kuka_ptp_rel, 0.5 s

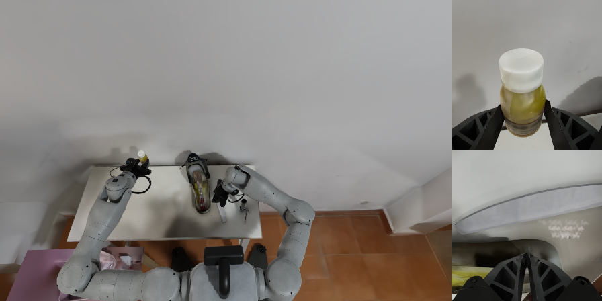R joints -13 -59 11 -88 -154 -47 -68, 412 36 38, -11 47 -88, -99 -9 8, 4. L joints -1 -5 -1 -100 -93 29 5, 575 381 207, 88 -16 -45, -18 -98 0, 42. Camera -81 13 1212, 57 -4 -82, -4 -100 2

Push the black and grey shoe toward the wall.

R: PTP_REL {A1 -0.51, A2 -7.40, A3 -0.84, A4 -1.30, A5 11.93, A6 -12.16, A7 17.52}
R: GRIP(3.4)
L: PTP_REL {A1 26.63, A2 -7.47, A3 -9.06, A4 12.54, A5 5.45, A6 -17.43, A7 -1.24}
L: GRIP(0.0)
